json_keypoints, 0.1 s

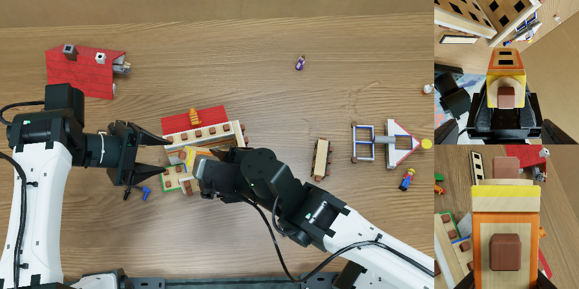R 251 36 212, 57 63 -53, 80 -27 53, 31. L 246 130 260, 7 -85 -52, 80 -26 54, 51. Camera 34 36 906, 34 -1 -94, -3 -100 0
{"right": {"points": [183.2, -39.7, 276.0, 230.7, 42.6, 198.4, 271.7, 28.7, 225.7]}, "left": {"points": [237.1, 231.9, 322.9, 274.2, 120.6, 279.4, 217.6, 139.4, 240.9]}}

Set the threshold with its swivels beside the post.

{"right": {"points": [181.5, -38.7, 278.9, 241.0, 40.7, 210.6, 257.0, 35.4, 221.3]}, "left": {"points": [239.7, 222.4, 319.3, 273.9, 109.4, 277.5, 215.7, 128.5, 239.9]}}
